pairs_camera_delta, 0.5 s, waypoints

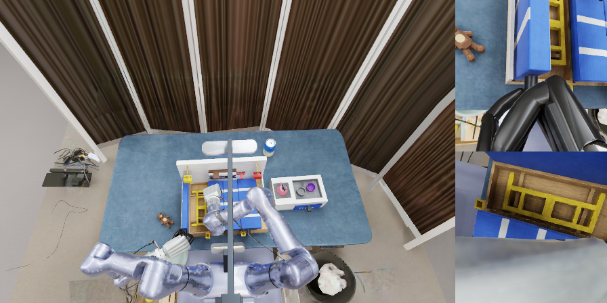R -76 251 1292, -15 66 73, -31 -73 60, 31, tips -18 93 123, -33 119 145, -31 77 88, -46 80 76, -61 81 63. L -198 385 1224, 20 -2 98, 96 -19 -20, 17, tips 17 95 111, 41 113 137, 32 81 73, 48 82 65, 64 82 55. Camera 1389, 0 -51 -86

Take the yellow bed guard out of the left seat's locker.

R: position x=-59 y=+29 z=+55 rotation rx=+4.0 ry=+0.4 rz=-1.1 grip=+8 thumb thumb_x=+0 thumb_y=+0 thumb_z=-1 index index_x=+0 index_y=+0 index_z=+0 middle middle_x=+0 middle_y=+0 middle_z=+0 little little_x=+0 little_y=+0 little_z=+0 | L: position x=-2 y=+1 z=+0 rotation rx=-0.1 ry=-0.4 rz=+0.0 grip=-17 thumb thumb_x=+0 thumb_y=+0 thumb_z=+0 index index_x=+0 index_y=+0 index_z=+0 middle middle_x=+0 middle_y=+0 middle_z=+0
